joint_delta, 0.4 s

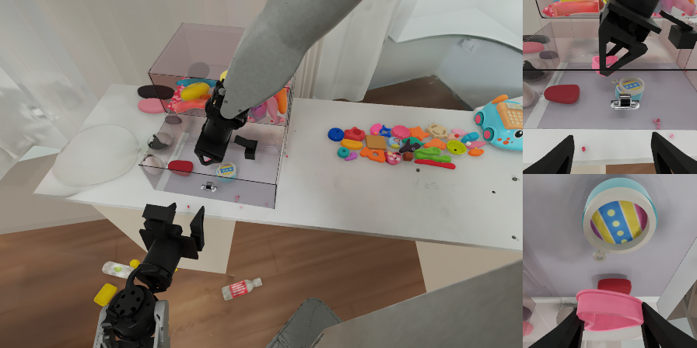R joints 49 -153 -15 110 52 10 2, 579 -185 82, 33 24 -91, -58 81 1, 45. L joints 1 26 -31 -122 19 32 15, 473 -56 102, 56 -79 -25, -81 -58 0, 61. Torso joints -522. Base. Head -45 55. Camera 186 4 597, 41 -39 -82, -70 -71 0

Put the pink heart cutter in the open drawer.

R546465496463491479496493 L500500500500500500500501 B500500500 E500500
